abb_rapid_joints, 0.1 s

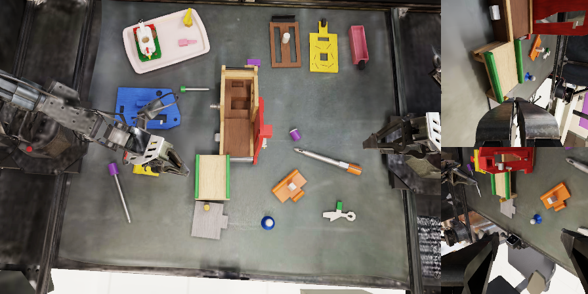R joints 39 -54 49 -30 62 130, -50 -250 250, 1 70 -72, 6 -72 -70, 62. L joints -10 -12 62 15 -13 -108, -89 118 101, -22 -77 -59, -8 -59 80, 0. Camera -225 26 863, 25 2 -97, 5 -100 0
T_ROB_R: MoveAbsJ [38.7,-54.4,49.2,-30.0,61.5,130.5], vmax, fine, tool0;
T_ROB_R: g_MoveTo 62.2;
T_ROB_L: MoveAbsJ [-9.6,-12.1,61.5,15.4,-13.4,-107.6], vmax, fine, tool0;
T_ROB_L: g_MoveTo 0.0;

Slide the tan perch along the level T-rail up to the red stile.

T_ROB_R: MoveAbsJ [38.8,-53.1,49.1,-29.9,61.2,130.1], vmax, fine, tool0;
T_ROB_R: g_MoveTo 62.6;
T_ROB_L: MoveAbsJ [-9.6,-5.4,66.8,7.9,-27.0,-100.2], vmax, fine, tool0;
